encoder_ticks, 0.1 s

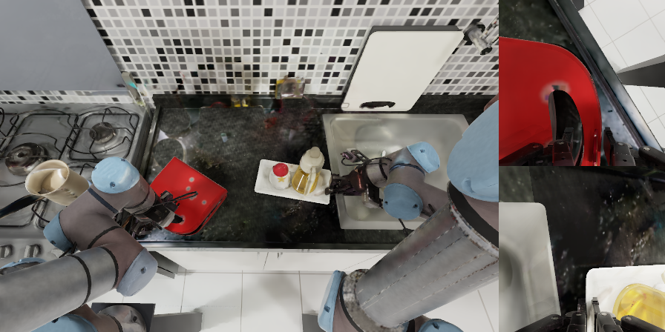R joints 62 -73 140 -146 -62 -21, 415 -259 160, 9 50 -86, 15 85 50, 8. L joints 53 -95 152 -147 -91 -93, 300 270 194, 0 0 -100, -84 55 0, 36. Camera 74 -4 948, 48 1 -87, 1 -100 -1
2752,1221,3641,384,1347,1813,8,2654,969,3776,378,1018,988,36

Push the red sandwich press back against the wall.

2752,1221,3641,384,1347,1813,0,2654,982,3780,359,1018,987,36
